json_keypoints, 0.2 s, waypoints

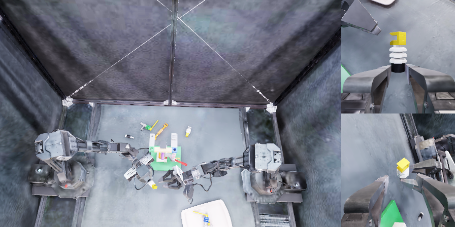R -34 27 96, -31 90 -32, 32 41 86, 42. L -15 95 71, -53 -49 -70, -68 73 1, 20. Camera -214 17 1256, 43 -1 -90, 2 -100 3
{"right": {"points": [3.2, -80.5, 134.3, -43.2, 14.5, 69.9, -23.8, 39.8, 122.6]}, "left": {"points": [47.8, 152.9, 154.4, -28.9, 109.1, 70.8, -1.8, 80.1, 70.5]}}

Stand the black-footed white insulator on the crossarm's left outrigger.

{"right": {"points": [8.8, -68.4, 124.3, -36.7, 29.7, 63.9, -15.0, 52.9, 116.6]}, "left": {"points": [48.4, 152.9, 154.0, -22.1, 102.0, 70.7, -8.5, 87.3, 70.6]}}
